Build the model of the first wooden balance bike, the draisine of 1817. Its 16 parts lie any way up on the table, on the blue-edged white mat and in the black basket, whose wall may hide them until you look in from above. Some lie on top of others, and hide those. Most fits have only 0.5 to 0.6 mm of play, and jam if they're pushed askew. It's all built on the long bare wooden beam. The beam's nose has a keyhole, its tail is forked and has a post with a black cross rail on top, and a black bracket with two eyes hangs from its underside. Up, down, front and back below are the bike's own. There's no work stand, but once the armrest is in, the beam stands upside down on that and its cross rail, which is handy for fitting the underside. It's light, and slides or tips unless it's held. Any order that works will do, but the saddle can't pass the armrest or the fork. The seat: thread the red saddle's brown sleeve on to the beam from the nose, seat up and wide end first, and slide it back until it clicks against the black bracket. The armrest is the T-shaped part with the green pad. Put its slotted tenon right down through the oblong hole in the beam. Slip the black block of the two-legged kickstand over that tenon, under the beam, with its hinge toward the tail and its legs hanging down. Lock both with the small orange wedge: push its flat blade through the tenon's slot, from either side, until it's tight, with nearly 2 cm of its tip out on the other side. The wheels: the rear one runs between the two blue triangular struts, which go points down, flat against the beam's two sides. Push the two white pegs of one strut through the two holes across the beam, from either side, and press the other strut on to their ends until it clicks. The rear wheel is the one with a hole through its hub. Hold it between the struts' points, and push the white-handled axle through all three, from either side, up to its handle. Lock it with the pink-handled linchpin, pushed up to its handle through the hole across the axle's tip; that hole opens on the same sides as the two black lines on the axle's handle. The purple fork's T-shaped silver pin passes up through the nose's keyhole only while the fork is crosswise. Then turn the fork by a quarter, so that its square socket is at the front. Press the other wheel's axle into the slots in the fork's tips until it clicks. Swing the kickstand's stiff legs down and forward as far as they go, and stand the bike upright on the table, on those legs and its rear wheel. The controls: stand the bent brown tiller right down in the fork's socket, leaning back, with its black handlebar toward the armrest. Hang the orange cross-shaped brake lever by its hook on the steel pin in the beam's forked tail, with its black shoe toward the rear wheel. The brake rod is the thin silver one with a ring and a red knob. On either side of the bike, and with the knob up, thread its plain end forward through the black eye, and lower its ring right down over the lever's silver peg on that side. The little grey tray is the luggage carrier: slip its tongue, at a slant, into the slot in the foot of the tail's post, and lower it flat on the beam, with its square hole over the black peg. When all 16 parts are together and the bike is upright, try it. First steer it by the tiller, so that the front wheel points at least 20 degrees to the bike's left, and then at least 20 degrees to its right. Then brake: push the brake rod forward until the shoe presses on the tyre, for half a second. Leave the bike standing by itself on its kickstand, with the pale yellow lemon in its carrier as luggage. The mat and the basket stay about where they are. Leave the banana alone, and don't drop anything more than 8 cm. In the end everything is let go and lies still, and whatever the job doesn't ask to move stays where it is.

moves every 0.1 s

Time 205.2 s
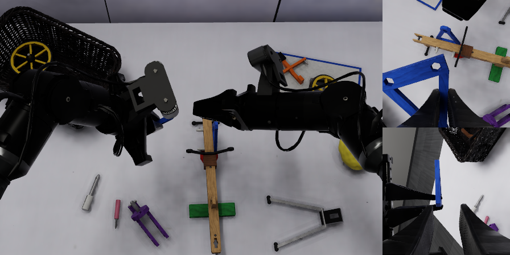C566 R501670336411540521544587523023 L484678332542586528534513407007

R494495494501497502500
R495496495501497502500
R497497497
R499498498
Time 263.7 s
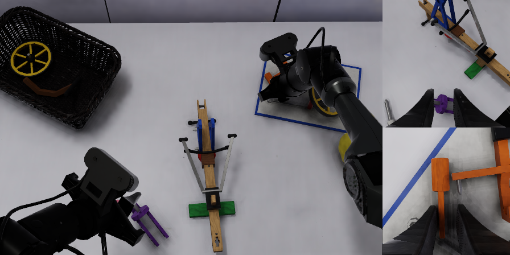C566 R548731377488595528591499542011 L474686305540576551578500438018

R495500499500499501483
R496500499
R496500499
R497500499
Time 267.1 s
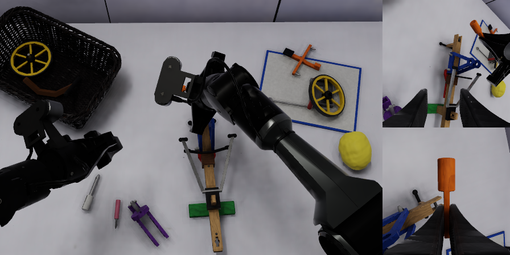C566 R500696358476585547526460588004 L465678323544573552574438524030

R482481484508488496497 L495499509493490490500
R480479482509487496497 L494498510493489489500
R479478479510486496497 L493497511492487488500
R484482484509488497497 L495498509494490490500
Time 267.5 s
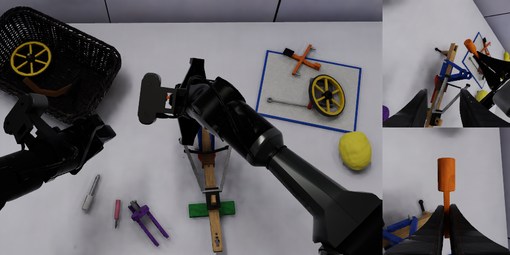C566 R492691351472582549511452587004 L463676327546571553562432538030

R486483485508489497497 L495498510493489489500
R487484485507490497497 L494498511492488487500
R493488491506494498497 L498500514489487484500
R497491496504497499497 L502502514487487483500
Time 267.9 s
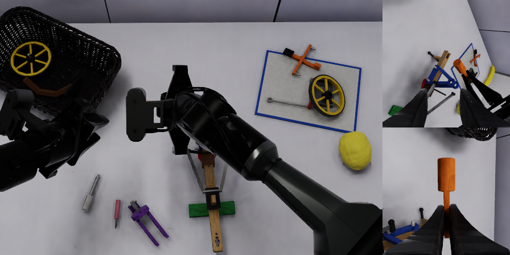C566 R487687347469580551501447584004 L461674331548569554545428552030

R501495500 L509505514486489482500
R503496501 L514507514484491482500
R503496501 L516508514484491483500
R503495502 L516509514483491483500
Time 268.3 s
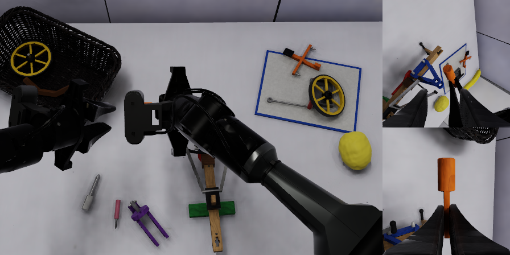C566 R487687347469580551500446584004 L464676336554568549525431568030

R503496502 L515509512484492484500
R502497501 L515509510486493486500
R501498501 L513508508488495488500
L509506505492497492500
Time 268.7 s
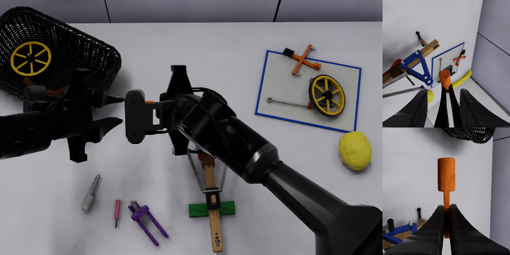C566 R487686347469579552500445583004 L468678340560566545508439579030

L509505503493498494500
L508505503493498494500
L509506504492497493500
L510507504492497493500
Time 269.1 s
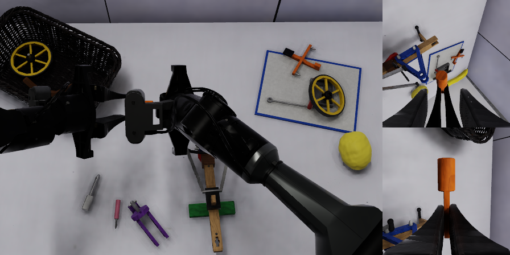C566 R487686347469579552500445583004 L469678342562566543502444583030

L509507504492498493500
L507505502494499495500
L506504500496500497500
L504503499
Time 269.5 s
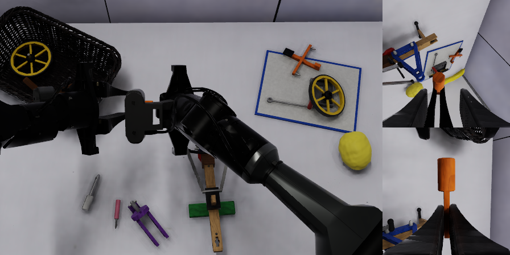C566 R487686347469579552500445583004 L471679343563565542497447585030

L503503498
L503504498
L503504498
L503503498
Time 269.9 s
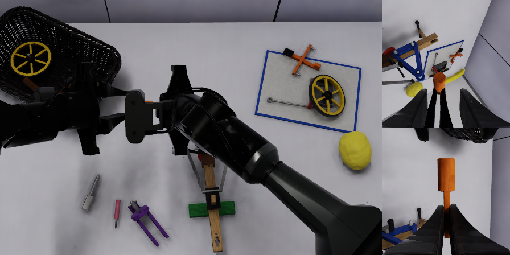C566 R487686347469579552500445583004 L471679343564565542497448585030

L502502499
L502501499
hold
hold
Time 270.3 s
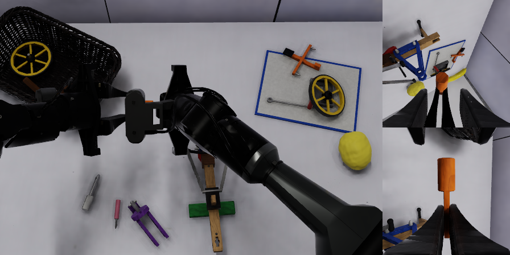C566 R487686347469579552500445583004 L471680343564565541497449586030

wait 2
L505507503500501501500
L510512506
L512514507
L509511509
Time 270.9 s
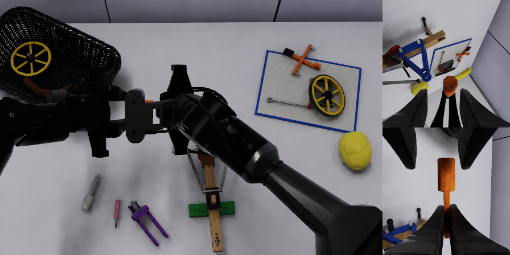C566 R487686347469579552500445583004 L475683343565566538500450587030

L506508510502499502500
L504507509502499502500
L504506509502499501500
L502504508503498501500
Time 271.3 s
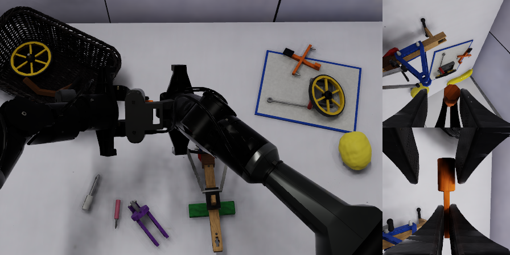C566 R487686347469579552500445583004 L478686344565566538500450587030

L502504508503498501500
L503504507
L502506506
L500505505501499501470
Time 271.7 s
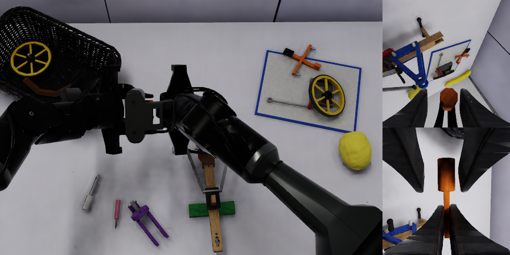C566 R487686347469579552500445584004 L479686346565565539499449586023

L498503504501499501470
L498502502501500501483
L498503501500500501487
L498503501500500501487
L498503501500500501487
L498503501
L498503501
L498502501
L498502500
L498501500
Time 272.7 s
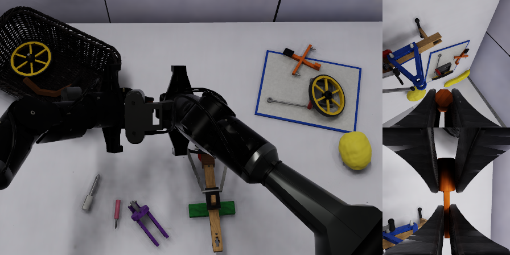C566 R487686347469580552500445584004 L479687346564565540499449586014

L499501500
hold
R500499500500500500514
R500499500500500500511
R500499500500500500507
hold
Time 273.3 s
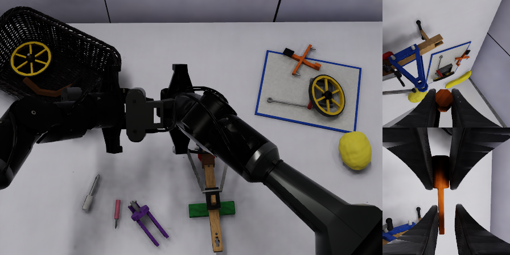C566 R487686347469579552501445584015 L479688346564566539500449586014

R499501498
hold
R499500498
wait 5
R504493493
R508485488
R513485477499499496500
R515489467499498491500
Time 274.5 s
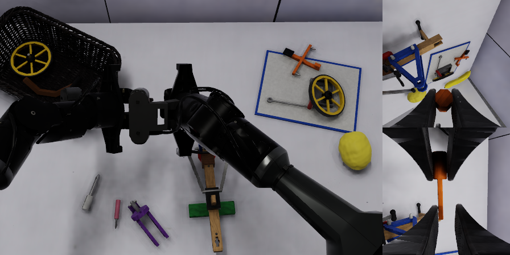C566 R489681343469579553500444583015 L479687346564566540499449586014

R513508462499495485500 L502508493496500499490
R512523462500494481500 L505516486493500498490
R509524473500495484500 L505516486493500498490
R510524476501495484520 L508519480490500497490
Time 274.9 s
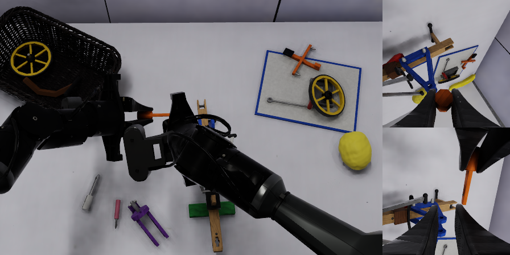C566 R491685332478583551485446583019 L479692343564568536498454589014

R511521476502495484520 L511523475487500496490
R512519479502496485511 L512522474487500496490
R511518479503495485500 L513523470486500495490
R512516480504495485500 L513525467485500495490
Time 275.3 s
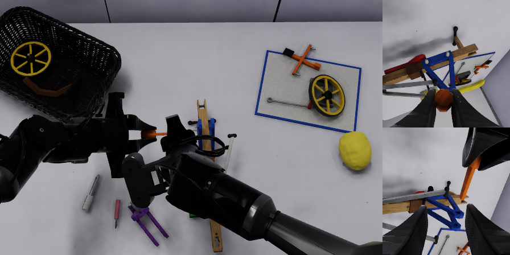C566 R493690325488585552471447580034 L480699336565571529495466594014

R513516479504494485500 L513527463483500495490
R514515480505494485500 L513526461483500495490
R514514481505494485500 L512525459482500495490
R514513482506494485500 L512525459482499495490
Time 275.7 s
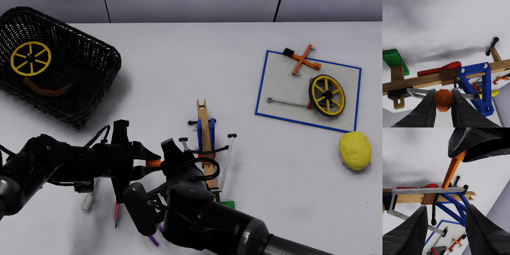C566 R495694318496583556455448573034 L482709323566573517492485599014

R515511482507493485500 L512523458482499496490
R517510482508492484500 L512523457482499496490
R515508485507493486500 L510517464485499497490
R515507485508492485500 L517512473488500497490
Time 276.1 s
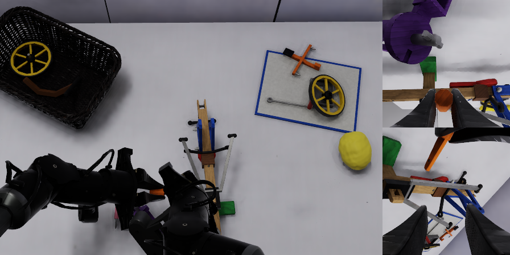C566 R498696312501579561443450565034 L484715313567574508490498599014

R516506484510491484500 L523507482491500497490
R516505483512489483500 L520504488493500497490
R516503483513489483500 L512503493495499498490
R515501484514488484500 L505503498
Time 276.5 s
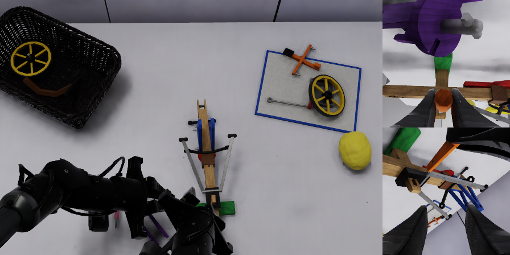C566 R501698306505571570427455551034 L488716309569573504490504599014

R514499485515487484500 L503503499
R512504486514486484500 L503503498
R511510487513486484500 L503503498
R511518487511486483500 L503502499
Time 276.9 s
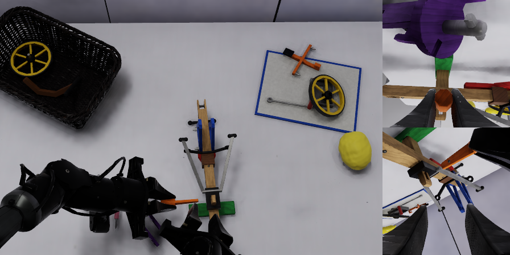C566 R503699300502561579413462532034 L489716309569573504490505599014

R511524487509486482500 L502501499
R512528488508485481500
R513528488508485481500
R510520492506490486500
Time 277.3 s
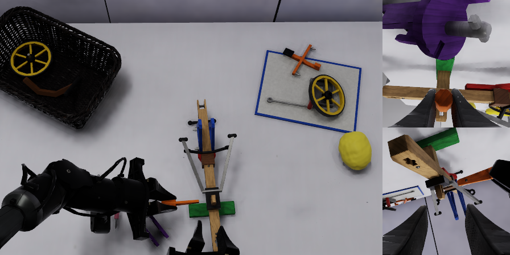C566 R505707295499555583404477514034 L489717309569573503490506599014

R508518492505490488500
R508517493504491489500
R509518493504490488500
R508515495503493490500
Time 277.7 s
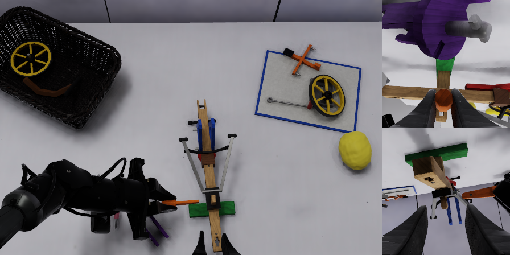C566 R507711293496553585401486504034 L489717309569573503490506599014

R507513496503493491500
R507512497503494492500
R508512496503494492500
R508512496503494492500
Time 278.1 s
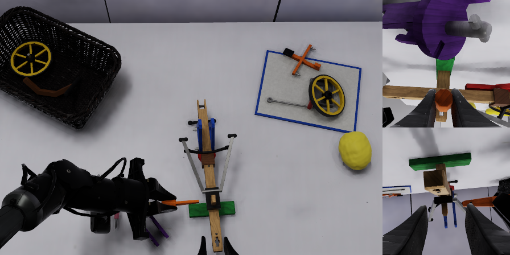C566 R508714291493551586400493497034 L489717309569573503490506599014

R508511496503494492500
R508511497503494492500
R507509498502496494500
R506507500501498495500
